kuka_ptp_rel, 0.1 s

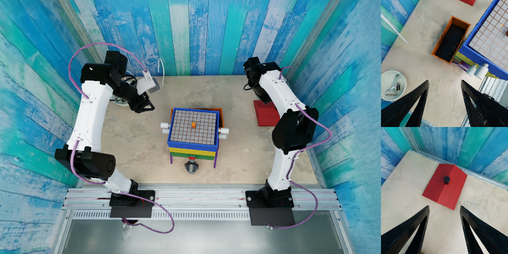R joints 11 117 112 -76 39 73, 434 -330 197, 23 -60 -76, -92 -40 4, 51. L joints -6 94 110 -87 24 52, 322 206 294, 25 -43 -86, -88 -48 -1, 59. Camera -108 22 852, 49 3 -87, 1 -100 -2

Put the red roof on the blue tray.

R: PTP_REL {A1 -0.71, A2 2.48, A3 1.54, A4 -0.78, A5 0.28, A6 2.79}
R: GRIP(52.1)
L: GRIP(57.7)
